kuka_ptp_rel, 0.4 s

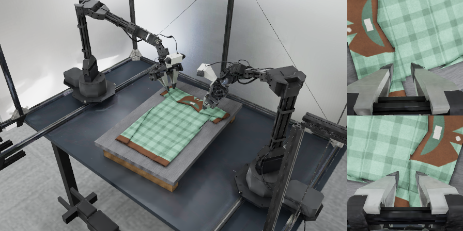R joints -34 -1 29 30 46 -67, 139 -100 142, -15 47 -87, 96 29 -1, 25. L joints 27 -1 24 -23 49 54, 129 84 157, -13 -44 -89, -97 25 2, 26. Camera -827 -729 989, 60 50 -62, 64 -77 0

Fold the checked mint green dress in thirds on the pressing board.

R: GRIP(25.5)
L: PTP_REL {A1 2.40, A2 1.14, A3 -0.44, A4 -4.23, A5 0.19, A6 9.42}
L: GRIP(26.2)
